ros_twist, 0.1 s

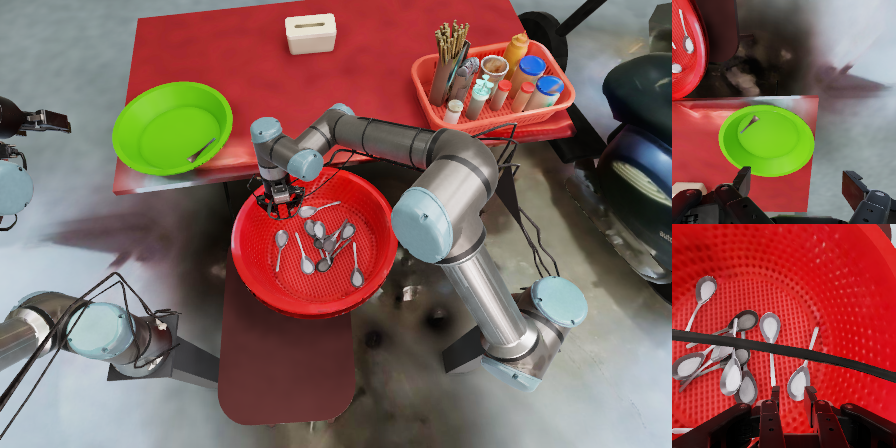R 356 127 29, -23 -1 -97, -20 98 4, 28. L 370 566 433, 51 1 -86, -2 100 0, 88. Camera -215 -16 1072, 45 -1 -89, -6 -100 -2

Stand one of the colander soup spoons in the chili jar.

right_twist: {linear: {x: -0.014, y: -0.012, z: -0.024}, angular: {x: -0.05, y: 0.02, z: 0.02}}
right_gripper: {position: 0.028}
left_twist: {linear: {x: 0.000, y: 0.000, z: 0.000}, angular: {x: 0.00, y: 0.00, z: 0.00}}
left_gripper: {position: 0.088}
